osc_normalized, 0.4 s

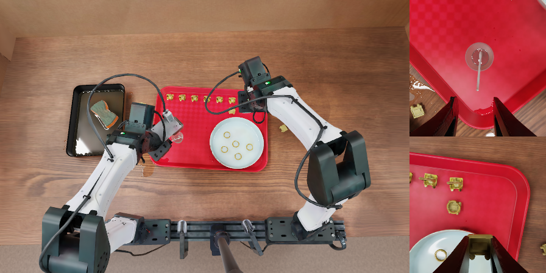R 389 -114 114, 32 1 -95, 4 -100 0, 20. L 274 166 99, 30 -22 -93, -73 -68 -7, 35. Camera 15 30 928, 31 1 -95, -2 -100 -1

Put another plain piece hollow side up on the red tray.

[0.065, 0.440, -0.327, 0.017, 0.026, 0.000, 0.79, 0.000, 0.000, 0.000, 0.000, 0.000, 0.000, 0.25]
